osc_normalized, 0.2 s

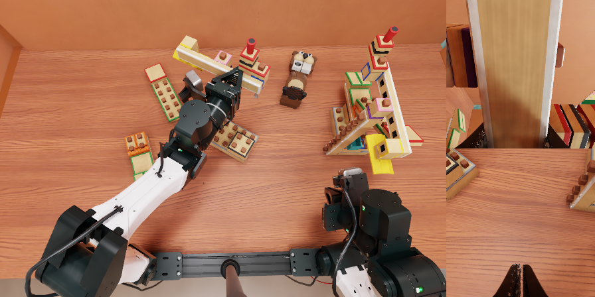R 163 -222 185, 67 10 -73, 15 -99 0, 0. L 421 -10 291, 86 -52 2, 0 4 100, 31. Camera 60 34 796, 34 -1 -94, -3 -100 0

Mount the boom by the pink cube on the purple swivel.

[0.000, 0.000, 0.000, 0.000, 0.000, 0.000, 1.00, 0.000, -0.001, -0.015, 0.011, -0.005, -0.002, 1.00]
